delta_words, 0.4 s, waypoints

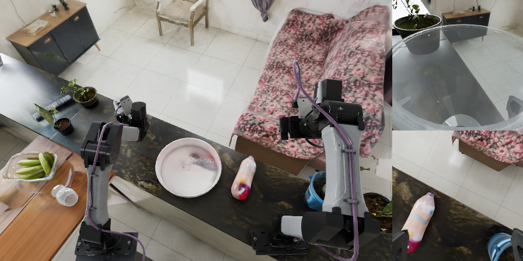R 314 617 422, -1 90 44, 100 0 2, 90. L -363 841 713, -63 25 74, 76 -1 65, 82. Camera 914, -1 82 57, 100 2 0

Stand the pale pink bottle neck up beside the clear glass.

R left 38 down 44 near 7 tipnear 9 cw 7 tipleft 2 L down 2 near 1 tipnear 1 open 8
